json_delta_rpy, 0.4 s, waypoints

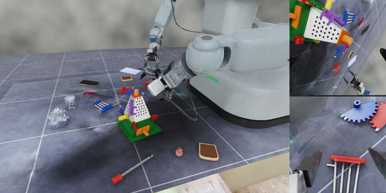R 209 -434 121, 36 54 -76, 80 -60 -4, 75. L 427 140 265, 27 -72 -64, 49 -47 73, 101. Camera 642 747 584, -28 -83 -48, -95 31 0

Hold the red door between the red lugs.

{"right": {"position": {"x": -62.4, "y": -61.0, "z": -50.8}, "rotation": {"roll": -6.8, "pitch": 3.2, "yaw": -8.4}, "grip": 0.73}, "left": {"position": {"x": -14.5, "y": 42.0, "z": -0.7}, "rotation": {"roll": 4.0, "pitch": -20.9, "yaw": -15.7}}}
